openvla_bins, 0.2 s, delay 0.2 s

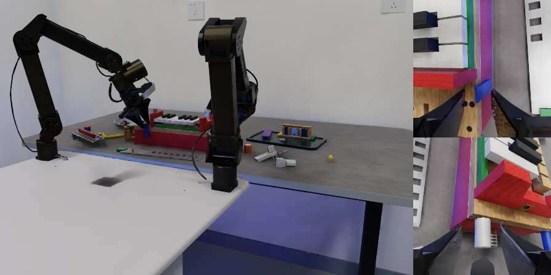R 24 -8 1221, -49 44 75, 35 -69 63, 39. L -219 -49 1301, 38 82 42, -39 55 -74, 27. Camera 371, -1 -97 -26

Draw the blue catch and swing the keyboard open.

129 127 129 128 128 128 0 128 128 128 128 128 128 0
